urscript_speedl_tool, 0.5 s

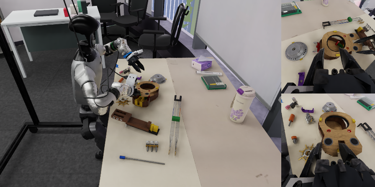R -29 677 942, 37 61 71, 90 -4 -43, 43. L 4 615 1084, 65 60 -47, -49 -15 -86, 39. Camera 768, 0 59 81, 100 0 0

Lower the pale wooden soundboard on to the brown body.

speedl(in_tool([-0.009, -0.007, 0.012, 0.01, 0.03, 0.04]), a=5) # right
rq_move(169) # right
speedl(in_tool([-0.024, -0.045, 0.020, -0.27, -0.26, 0.27]), a=5) # left
rq_move(131) # left
